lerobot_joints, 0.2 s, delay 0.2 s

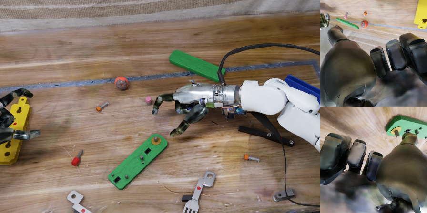R joints -16 -42 -40 -76 -7 31 31, 538 -56 63, -26 61 -75, -89 -45 -6, 67, tips -18 -122 248, -17 -203 248, 5 -144 145, 30 -140 147, 46 -147 132. L joints 51 63 17 -80 -9 -31 -7, 554 287 141, 19 -74 -64, 98 17 9, 95, tips -58 114 236, -59 224 231, -22 150 141, 1 149 140, 15 160 128. Camera 29 42 881, 57 -9 -82, -15 -99 0
{"right_j1.pos": -15.5, "right_j2.pos": -42.2, "right_j3.pos": -40.0, "right_j4.pos": -75.5, "right_j5.pos": -7.1, "right_j6.pos": 31.5, "right_j7.pos": 31.3, "right_grip.pos": 70, "right_thumb_x.pos": -17.7, "right_thumb_y.pos": -122.2, "right_thumb_z.pos": 247.6, "right_index_x.pos": -17.3, "right_index_y.pos": -202.7, "right_index_z.pos": 248.5, "right_middle_x.pos": 4.7, "right_middle_y.pos": -144.0, "right_middle_z.pos": 145.3, "right_ring_x.pos": 29.8, "right_ring_y.pos": -139.6, "right_ring_z.pos": 146.7, "right_little_x.pos": 46.3, "right_little_y.pos": -147.3, "right_little_z.pos": 132.4, "left_j1.pos": 50.8, "left_j2.pos": 63.4, "left_j3.pos": 16.5, "left_j4.pos": -80.5, "left_j5.pos": -8.8, "left_j6.pos": -30.8, "left_j7.pos": -6.5, "left_grip.pos": 100, "left_thumb_x.pos": -58.1, "left_thumb_y.pos": 113.7, "left_thumb_z.pos": 235.5, "left_index_x.pos": -59.2, "left_index_y.pos": 223.5, "left_index_z.pos": 230.7, "left_middle_x.pos": -21.8, "left_middle_y.pos": 149.8, "left_middle_z.pos": 141.5, "left_ring_x.pos": 0.9, "left_ring_y.pos": 149.0, "left_ring_z.pos": 140.3, "left_little_x.pos": 15.2, "left_little_y.pos": 159.9, "left_little_z.pos": 128.1}

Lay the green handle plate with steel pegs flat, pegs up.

{"right_j1.pos": -12.4, "right_j2.pos": -41.2, "right_j3.pos": -42.8, "right_j4.pos": -78.0, "right_j5.pos": -11.3, "right_j6.pos": 30.6, "right_j7.pos": 34.8, "right_grip.pos": 70, "right_thumb_x.pos": -17.7, "right_thumb_y.pos": -122.2, "right_thumb_z.pos": 247.6, "right_index_x.pos": -17.3, "right_index_y.pos": -202.7, "right_index_z.pos": 248.5, "right_middle_x.pos": 4.7, "right_middle_y.pos": -144.0, "right_middle_z.pos": 145.3, "right_ring_x.pos": 29.8, "right_ring_y.pos": -139.6, "right_ring_z.pos": 146.7, "right_little_x.pos": 46.3, "right_little_y.pos": -147.3, "right_little_z.pos": 132.4, "left_j1.pos": 50.8, "left_j2.pos": 63.4, "left_j3.pos": 16.5, "left_j4.pos": -80.5, "left_j5.pos": -8.8, "left_j6.pos": -30.8, "left_j7.pos": -6.5, "left_grip.pos": 100, "left_thumb_x.pos": -58.1, "left_thumb_y.pos": 113.7, "left_thumb_z.pos": 235.5, "left_index_x.pos": -59.2, "left_index_y.pos": 223.5, "left_index_z.pos": 230.7, "left_middle_x.pos": -21.8, "left_middle_y.pos": 149.8, "left_middle_z.pos": 141.5, "left_ring_x.pos": 0.9, "left_ring_y.pos": 149.0, "left_ring_z.pos": 140.3, "left_little_x.pos": 15.2, "left_little_y.pos": 159.9, "left_little_z.pos": 128.1}
